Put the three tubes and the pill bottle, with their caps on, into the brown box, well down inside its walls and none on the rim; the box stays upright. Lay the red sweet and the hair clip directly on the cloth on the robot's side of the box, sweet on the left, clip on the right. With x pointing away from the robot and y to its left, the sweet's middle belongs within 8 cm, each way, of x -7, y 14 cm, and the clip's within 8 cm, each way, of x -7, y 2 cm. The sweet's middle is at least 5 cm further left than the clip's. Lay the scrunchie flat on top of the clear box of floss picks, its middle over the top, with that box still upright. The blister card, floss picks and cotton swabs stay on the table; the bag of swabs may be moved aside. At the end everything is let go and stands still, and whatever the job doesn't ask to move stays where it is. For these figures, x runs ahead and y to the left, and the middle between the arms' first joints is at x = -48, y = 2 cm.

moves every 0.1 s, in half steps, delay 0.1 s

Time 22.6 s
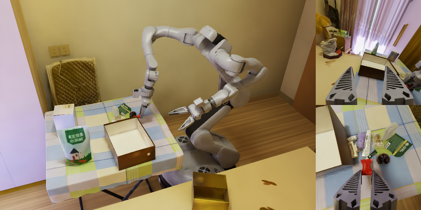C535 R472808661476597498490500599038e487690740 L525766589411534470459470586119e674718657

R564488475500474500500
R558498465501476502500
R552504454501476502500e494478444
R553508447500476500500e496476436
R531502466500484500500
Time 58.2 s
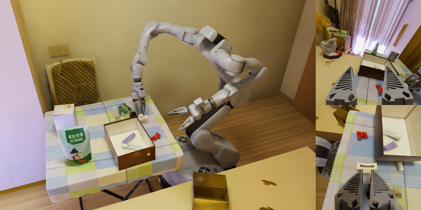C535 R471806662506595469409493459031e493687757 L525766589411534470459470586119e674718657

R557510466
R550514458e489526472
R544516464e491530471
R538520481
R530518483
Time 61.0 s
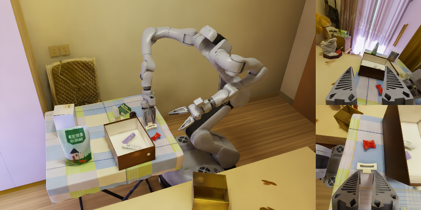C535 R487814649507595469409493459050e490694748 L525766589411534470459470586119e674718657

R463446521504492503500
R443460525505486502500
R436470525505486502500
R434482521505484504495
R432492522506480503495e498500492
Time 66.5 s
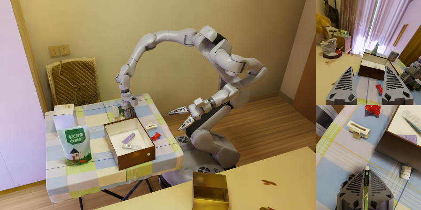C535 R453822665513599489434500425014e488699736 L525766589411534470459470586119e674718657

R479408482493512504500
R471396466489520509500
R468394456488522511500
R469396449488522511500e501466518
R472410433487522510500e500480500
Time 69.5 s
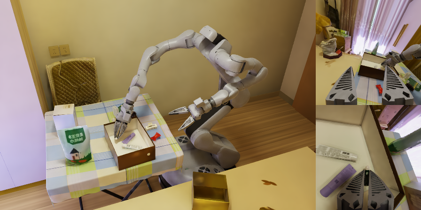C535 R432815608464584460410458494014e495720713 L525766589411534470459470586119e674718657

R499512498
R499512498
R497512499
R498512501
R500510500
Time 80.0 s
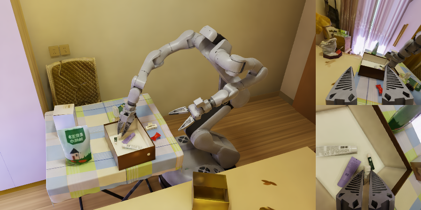C535 R437817619466593486407469520021e502720695 L525766589411534470459470586119e674718657

R504512500500500500516
R504508500500500500516e496496505
R504506500500500500510e495494503
R495496498
hold
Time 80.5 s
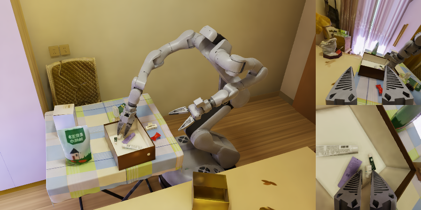C535 R438818619466593486407469520035e502719695 L525766589411534470459470586119e674718657

hold
hold
hold
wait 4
R506468503
R515438506498504501500
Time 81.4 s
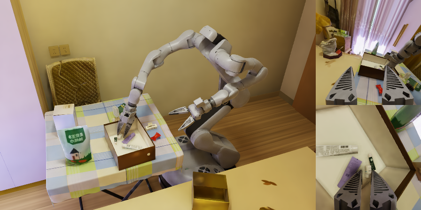C535 R438818619466593486407469521035e502719696 L525766589411534470459470586119e674718657

R524416510495518498500
R533416518493530495500
R542430529494532494500
R533416530493536495500
R528416546491542496508e438418585
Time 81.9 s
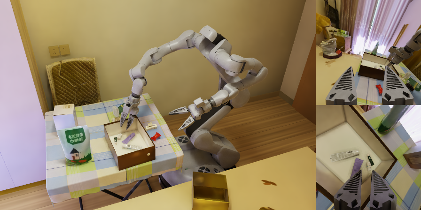C535 R446800621467593487412474539035e498715701 L525766589411534470459470586119e674718657

R525422564489546497508e421360616
R510428591489550497513e427344631
R495436606490552499510e449356625
R481446577490536503506e477402589
R488464553490524503513
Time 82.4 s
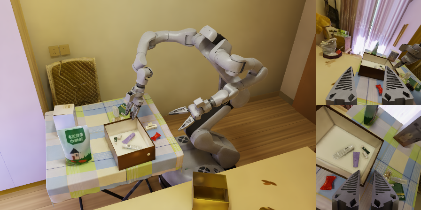C535 R453790637468594492427481566050e487694722 L525766589411534470459470586119e674718657

R504486560492522498512
R505494566492524498506
R505500566492524498510e506468568
R507506565492524498510
R506506556492522498506
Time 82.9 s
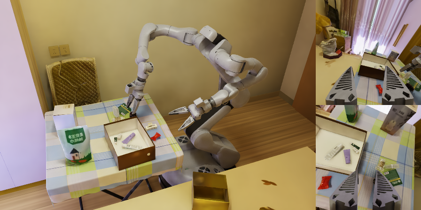C535 R453788653467594493443487581067e487685739 L525766589411534470459470586119e674718657

R511520560492524498507
R512528562492526498506e515492556
R508526555494524497500e514486545
R506524543492522498505
R509532541492520498505
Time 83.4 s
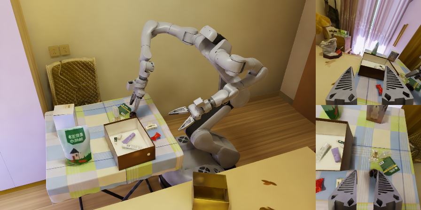C535 R456795669468595494462493592075e491684752 L525766589411534470459470586119e674718657

R512534537495518498500
R512530530496514497500e506488515
R510526522496510497500e503476505
R498508505494508501500
R503510505497506502500
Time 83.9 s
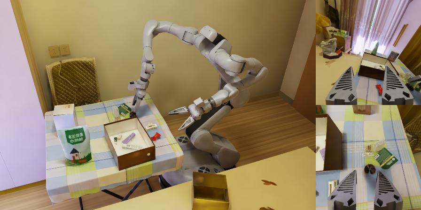C535 R458802678469595495476498597078e493684758 L525766589411534470459470586119e674718657

R505514509498504501500e497482495
R507514508499504498500e496472489
R498498497
R499502498498502501500
R501506502
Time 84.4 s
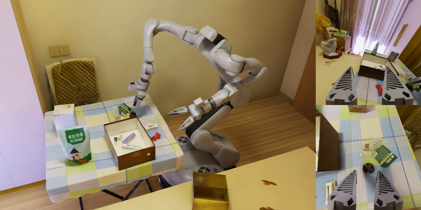C535 R458805680469595495480499598078e493681758 L525766589411534470459470586119e674718657

R506510503497502499500e495474487
R507512505e496470484
R495494491
R501496493
R504498495
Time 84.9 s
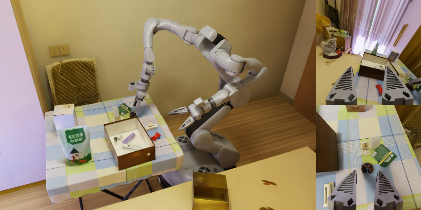C535 R458807681469595494482500598078e493678757 L525766589411534470459470586119e674718657

R504500495
R505500497
R505500497
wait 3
R490524499500498500500
R484542500500494500500
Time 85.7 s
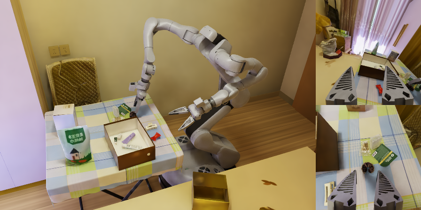C535 R458807680469595494481500598078e492678756 L525766589411534470459470586119e674718657

R486548503502492499500
R495532503
R495528503
R494528501e493504483
R496526500e492502482
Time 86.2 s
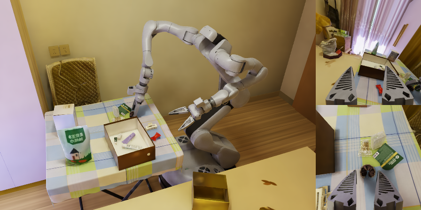C535 R455815680470595493478500598078e491681754 L525766589411534470459470586119e674718657

R496518500
R497516502
R497514504
R498514501
R498514501
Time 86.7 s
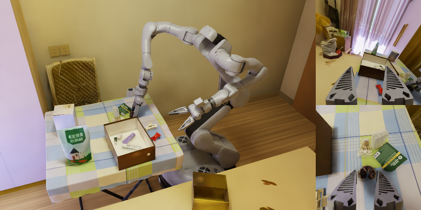C535 R454819680470595493478500598078e490682751 L525766589411534470459470586119e674718657

R498514501
R496512500
R497508499
R499504498500498500495
R499502498500498500495
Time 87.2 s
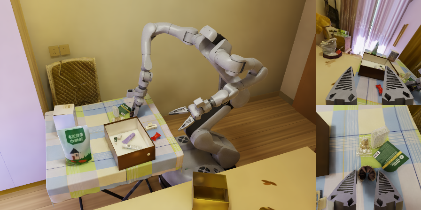C535 R454821680470595493478500598077e490684750 L525766589411534470459470586119e674718657

R497502499501498502494
R497502499501500502494
R500502500500500500494
R502500499500500500494
R500500500500500500494
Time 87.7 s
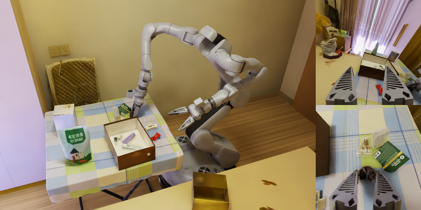C535 R454821680470595493478500598066e490684750 L525766589411534470459470586119e674718657

R500500500500500500494
R500500500500500500494
R500500500500500500494
R500500500500500500494
R500500500500500500494
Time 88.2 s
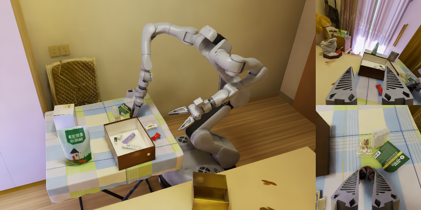C535 R454821680470595493478500598056e490684750 L525766589411534470459470586119e674718657

R500500500500500500495
R500500500500500500495
R500500500500500500507
hold
hold
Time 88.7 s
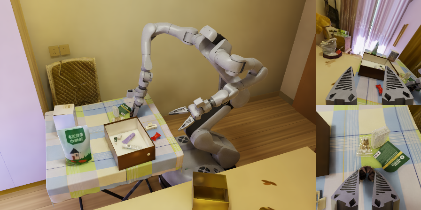C535 R454821680470595493478500598056e490683751 L525766589411534470459470586119e674718657

hold
R501474502
R502448503500498500500
R480426509501486497500
R460420518503478494500
R432418522502474495500
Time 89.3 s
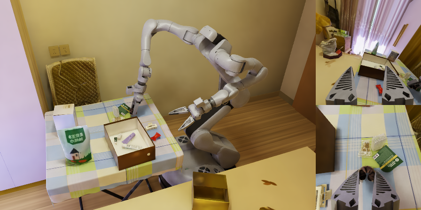C535 R453812681473596492471500596056e491677753 L525766589411534470459470586119e674718657

R422424525503470496500e510466510
R420432529504470495500e503478498
R423436527503470494500
R433446524503476494500
R444454518504482495500
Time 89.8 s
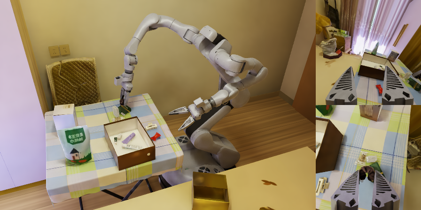C535 R435795687481597488446500584056e493669754 L525766589411534470459470586119e674718657

R469474510503490498500
R493494504
hold
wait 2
R483510486
R467518475
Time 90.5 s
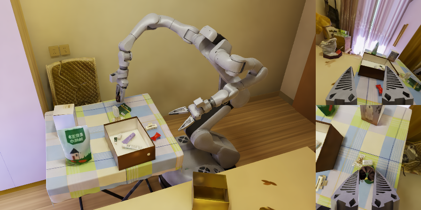C535 R428791689483598488441500581056e491669749 L525766589411534470459470586119e674718657

R467522475
R482516485
R491518492
R492520493
R492522493
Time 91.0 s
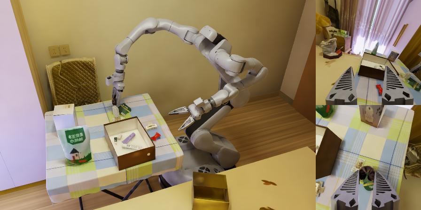C535 R423795685483598488441499581055e488673742 L525766589411534470459470586119e674718657

R493518492
R493514492
R493510492
R497508495
R498510497
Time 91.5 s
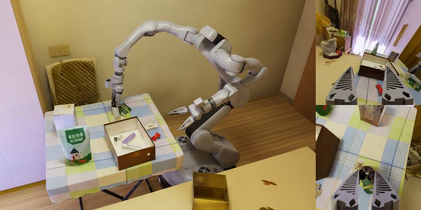C535 R421799684483598489441499581055e488676739 L525766589411534470459470586119e674718657

R498510497e500514504
R498508497
R501508506
R500504504
hold
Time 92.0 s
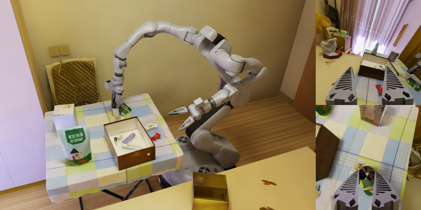C535 R421800683483598488441500581055e487678740 L525766589411534470459470586119e674718657

hold
hold
R499500503500502500524
R498500501500500500524
R501500497497500499514
hold
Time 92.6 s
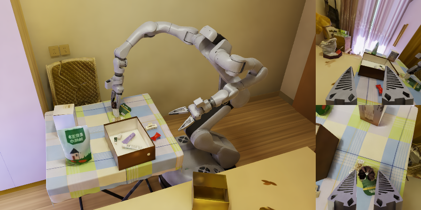C535 R421800683483598488441500581077e487678740 L525766589411534470459470586119e674718657

hold
hold
hold
R504466503
R507432505
R521404518
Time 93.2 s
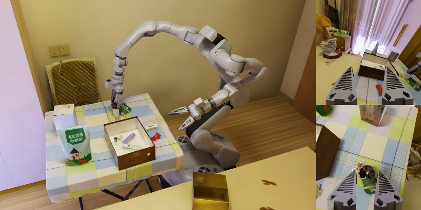C535 R422797684483598488441500581078e488676742 L525766589411534470459470586119e674718657

R538396527
R544408533
R543422531e529468564
R524454519e518492540
R509484504
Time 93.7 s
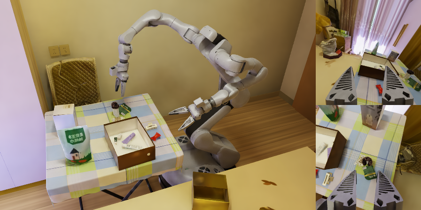C535 R431777690483598488441499581078e494664753 L525766589411534470459470586119e674718657

R503496501
R503496498
R503496498
R501496497
R502498499
hold
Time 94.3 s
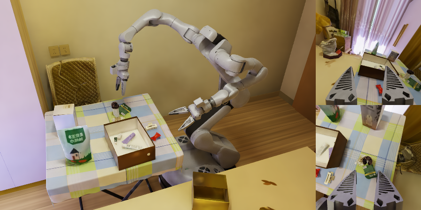C535 R431776691483598488441500581078e494664755 L525766589411534470459470586119e674718657

hold
hold
hold
hold
hold
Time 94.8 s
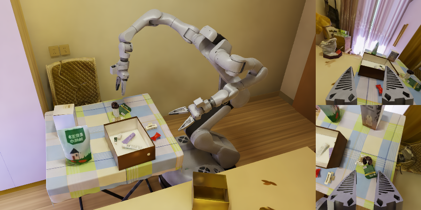C535 R431776691483598487441500581078e494664755 L525766589411534470459470586119e674718657

hold
hold
hold
hold
hold
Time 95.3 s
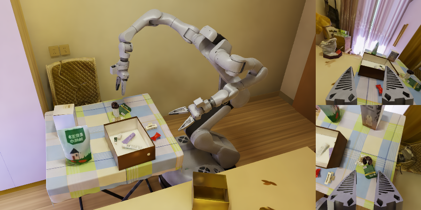C535 R431776691483598487441500581078e494664755 L525766589411534470459470586119e674718657

done
